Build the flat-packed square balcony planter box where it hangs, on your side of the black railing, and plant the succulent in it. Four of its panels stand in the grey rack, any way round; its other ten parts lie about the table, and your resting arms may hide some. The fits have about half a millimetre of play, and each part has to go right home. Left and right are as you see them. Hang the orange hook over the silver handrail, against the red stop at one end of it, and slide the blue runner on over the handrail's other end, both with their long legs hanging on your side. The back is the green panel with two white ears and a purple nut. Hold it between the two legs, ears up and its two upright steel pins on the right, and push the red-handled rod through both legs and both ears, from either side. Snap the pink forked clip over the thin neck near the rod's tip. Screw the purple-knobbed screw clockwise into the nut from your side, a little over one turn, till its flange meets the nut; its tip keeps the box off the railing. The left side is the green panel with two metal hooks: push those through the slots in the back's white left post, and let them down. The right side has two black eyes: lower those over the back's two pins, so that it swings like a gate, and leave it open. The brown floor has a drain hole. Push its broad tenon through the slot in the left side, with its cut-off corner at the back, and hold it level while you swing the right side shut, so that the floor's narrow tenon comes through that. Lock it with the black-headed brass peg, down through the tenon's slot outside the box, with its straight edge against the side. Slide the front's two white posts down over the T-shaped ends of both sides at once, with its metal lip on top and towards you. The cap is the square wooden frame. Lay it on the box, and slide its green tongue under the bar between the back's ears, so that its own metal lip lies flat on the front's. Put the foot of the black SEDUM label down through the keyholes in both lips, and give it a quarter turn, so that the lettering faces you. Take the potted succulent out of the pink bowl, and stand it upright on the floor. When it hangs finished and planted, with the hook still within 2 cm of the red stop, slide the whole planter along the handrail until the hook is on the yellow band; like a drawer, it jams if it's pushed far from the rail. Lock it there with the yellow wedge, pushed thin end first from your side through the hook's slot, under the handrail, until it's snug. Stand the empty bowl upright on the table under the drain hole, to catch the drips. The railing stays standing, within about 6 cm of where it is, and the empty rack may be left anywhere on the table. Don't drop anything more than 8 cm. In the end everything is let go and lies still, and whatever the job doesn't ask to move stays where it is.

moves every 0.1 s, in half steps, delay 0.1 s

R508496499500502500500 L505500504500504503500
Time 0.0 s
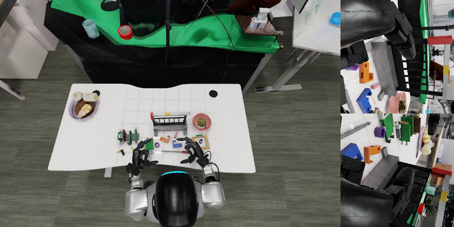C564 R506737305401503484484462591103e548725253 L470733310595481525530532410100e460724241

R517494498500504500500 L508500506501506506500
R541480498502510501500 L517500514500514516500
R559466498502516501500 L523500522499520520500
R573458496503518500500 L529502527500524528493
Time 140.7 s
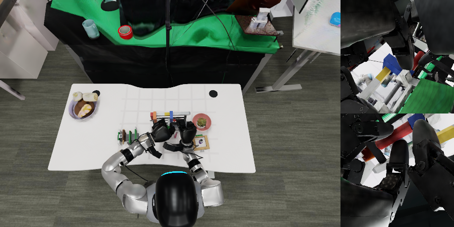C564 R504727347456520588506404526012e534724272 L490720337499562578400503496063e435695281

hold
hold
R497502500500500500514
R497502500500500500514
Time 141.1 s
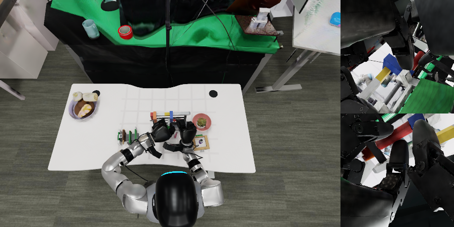C564 R504727347456520588506403525012e534724273 L490720337499562578400503496063e435695281

R497500500500500500511
R501500498498500499508
R503500500498502499507
R503500500500502500506
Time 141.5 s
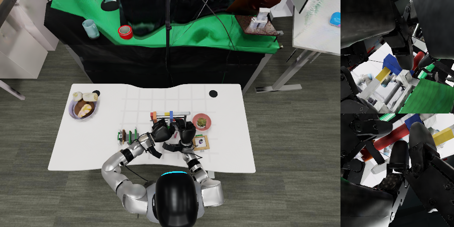C564 R503727347456520587506403525016e534724273 L490720337499562578400503496063e435695281

R504502501500502500505
R503502500499500502505
R500502500499500502505
R502500494499500502505
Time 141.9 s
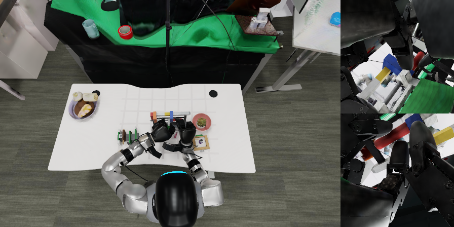C564 R503727347456520588506403525016e534724272 L490720337499562578400503496063e435695281

R506498490500500500505
R511494478500500500505
R513490475501500498505
R510488479503500500505
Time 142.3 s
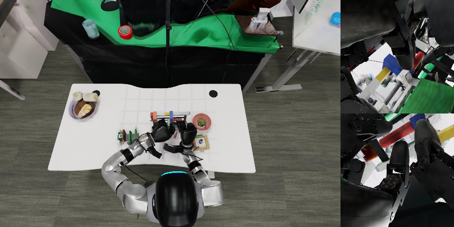C564 R505727345456521587506404526016e535725270 L490720337499562578400503496063e435695281

R507488485503500500505 L500502500506500499490
R506492487501500498505 L500502500508500499490
R506496490501500498505 L500506500521500500490
R504496495501500498505 L499508502531500500490
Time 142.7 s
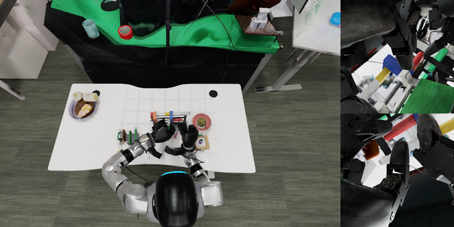C564 R506726342456520588506404526017e537725266 L490720337499560580400504496063e435697280

L497510503541500501490
L497512503544500503490
L497512503544500503490
L497510503543500505490
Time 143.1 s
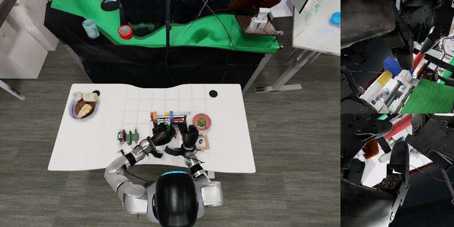C564 R506725342456520588506403525017e537726266 L490722337499541591400505497063e437702278

L496508502533502504490
L497506500523502504490
L497504500512500502490e505496509
Le501492511
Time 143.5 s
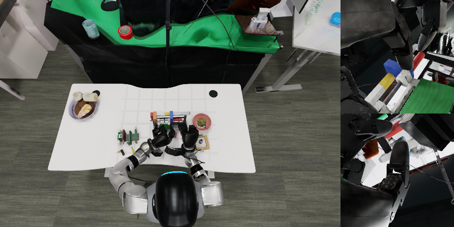C564 R506725342456520588506403525017e537726266 L490724337499524597400504499063e440706277

L497504497
L494502501
hold
hold
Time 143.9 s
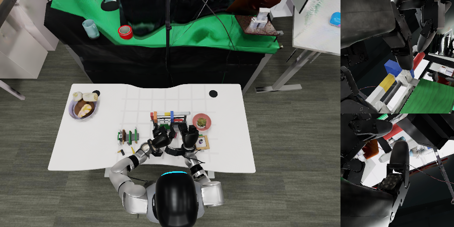C564 R506725342456520588506403525017e537726266 L490724337500522598400504499063e440705278

hold
L500500500500500500519
L500500500500500500519
L500500500500500500513
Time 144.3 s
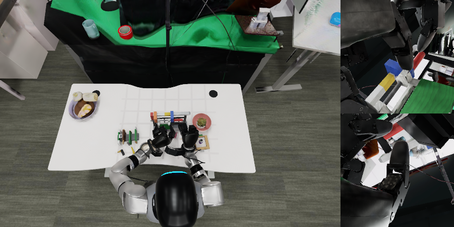C564 R506725342456520588506403525017e537726266 L490724337499522597400504498065e440705278

L500502500500500500510
L500502500499500502508
L500502500500500500507
L501502498500502500506
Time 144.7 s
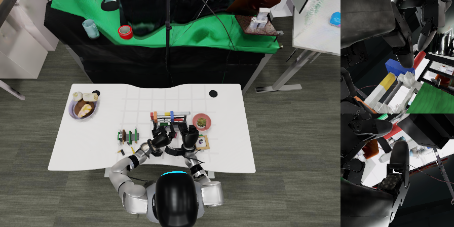C564 R506725342456520588506403525017e537726266 L490724337499522598400504498072e440705278

L501500498500502500505
L501500498500500500505
L500500500500500500505
L500500500500500500505
